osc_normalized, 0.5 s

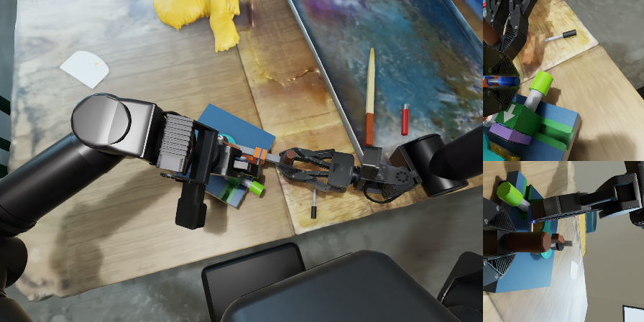R 342 -111 91, 50 83 -26, 86 -51 3, 26. L 331 -29 107, -5 -53 -85, 46 74 -49, 11. Camera 170 38 709, 31 -8 -95, -25 -97 0

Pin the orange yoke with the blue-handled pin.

[0.000, 0.000, 0.000, 0.000, 0.000, 0.000, 1.00, 0.026, -0.016, -0.001, 0.000, 0.000, 0.000, 1.00]
